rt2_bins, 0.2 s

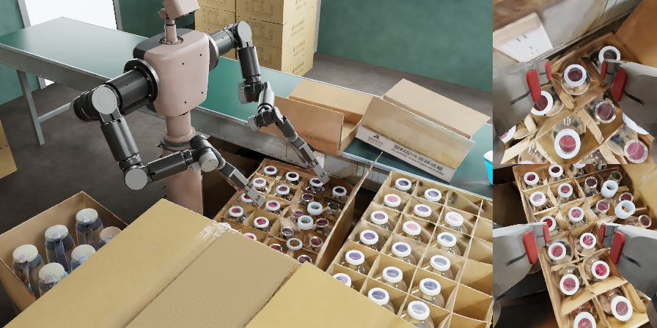R 370 -11 114, 15 55 -82, 96 -27 -1, 106. L 486 353 54, 27 47 -84, 86 -51 -1, 106. Camera 1226 -1293 1319, -47 68 -56, 83 56 0

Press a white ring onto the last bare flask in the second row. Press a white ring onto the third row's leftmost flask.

0 128 128 128 128 128 128 1 129 128 119 129 128 125 1
